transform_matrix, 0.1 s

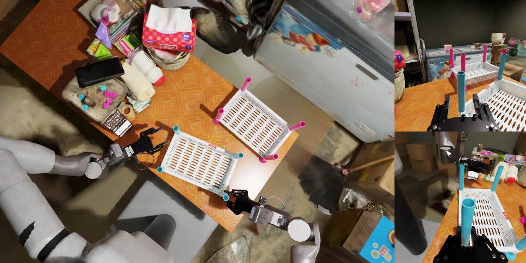R 334 -98 152, -24 90 -37, 96 27 3, 19. L 363 215 152, 89 -46 0, -46 -89 1, 46. Camera 346 38 1150, 11 8 -99, 60 -80 0
right matrix: -0.127 0.963 -0.237 0.334 0.353 0.268 0.897 -0.098 0.927 0.030 -0.374 0.152; gripper: 0.019
left matrix: 0.006 -0.457 0.890 0.363 0.006 -0.889 -0.457 0.215 1.000 0.008 -0.003 0.152; gripper: 0.046

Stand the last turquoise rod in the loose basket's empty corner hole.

right matrix: -0.100 0.968 -0.231 0.332 0.340 0.252 0.906 -0.095 0.935 0.012 -0.354 0.144; gripper: 0.012
left matrix: 0.007 -0.457 0.890 0.363 0.007 -0.889 -0.457 0.215 1.000 0.009 -0.003 0.153; gripper: 0.047
